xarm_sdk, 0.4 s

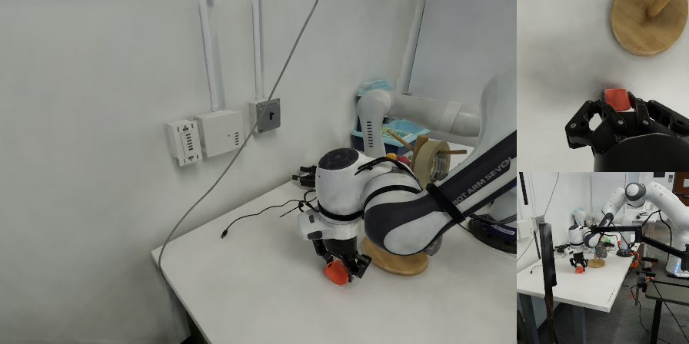R 667 38 22, 1 -18 -98, -99 -11 1, 54. Camera 428 471 551, 70 -55 -45, -64 -77 -5
arm.set_servo_cartesian([667.2, 37.8, 22.0, 179.4, -10.4, -83.6])
arm.set_gripper_position(531)

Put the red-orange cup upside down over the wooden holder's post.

arm.set_servo_cartesian([669.1, 35.4, 63.4, 181.0, -16.1, -81.6])
arm.set_gripper_position(138)
